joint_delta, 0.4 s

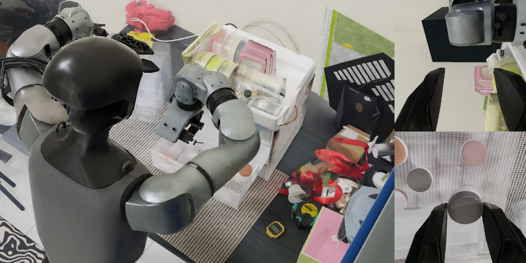R joints -99 -25 76 26 -6 -40 79, 261 25 151, -7 7 -99, -10 99 8, 28. L joints -79 75 -65 32 61 -80 69, 276 117 308, 11 -98 13, 11 -12 -99, 43. Camera -275 -425 1093, 47 37 -80, 61 -79 0

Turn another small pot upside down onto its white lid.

R473527546521476511494489 L497500486496493507505501
